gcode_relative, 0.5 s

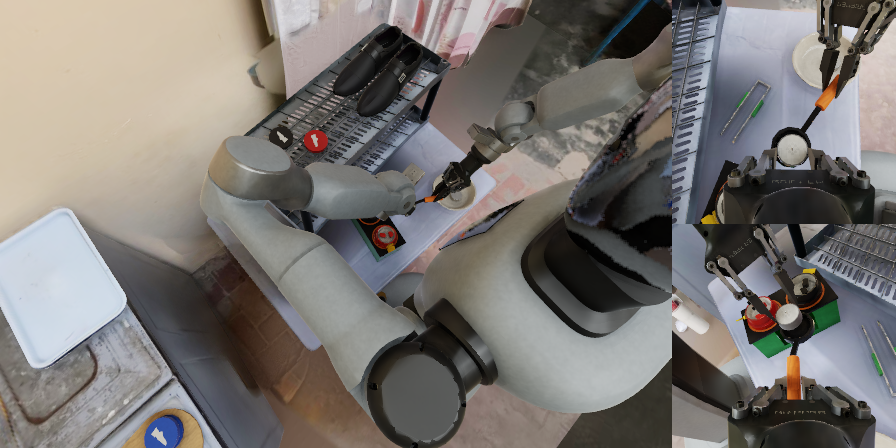R 240 -245 147, 4 66 -75, 83 -44 -35, 17. L 280 -150 155, 7 -41 -91, -99 -16 0, 38. Camera 88 256 1091, 27 -21 -94, -62 -79 0

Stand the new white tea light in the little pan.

T1 G91 G1 X0.0 Y0.0 Z0.0 A0.0 B0.0 C0.0 S0.0
T2 G91 G1 X0.7 Y-4.7 Z-6.8 A0.0 B0.0 C0.0 S26.8
